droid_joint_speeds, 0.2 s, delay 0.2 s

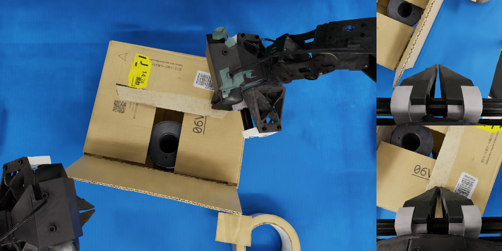R joints -8 -1 30 21 31 -36, 27 -49 127, -10 54 -83, 98 20 1, 0. L joints -37 -11 30 30 55 -66, -147 143 181, 13 -51 -85, -97 -25 0, 0. Camera -134 10 681, 21 -2 -98, 1 -100 2

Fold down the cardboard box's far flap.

[-0.03, -0.24, -0.02, -0.02, 0.22, 0.05, 1.00, 0.41, -0.20, 0.01, -0.19, -0.03, 0.52, 1.00]
